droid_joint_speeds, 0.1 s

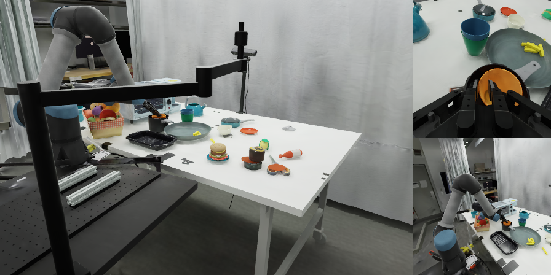R joints -169 -54 117 -178 -129 44, 595 96 86, 45 -56 -70, -70 -70 11, 19. Camera -576 -1071 524, 77 55 -33, 58 -81 0

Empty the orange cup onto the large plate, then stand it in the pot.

[0.00, 0.00, 0.00, 0.00, 0.00, 0.00, 0.78]
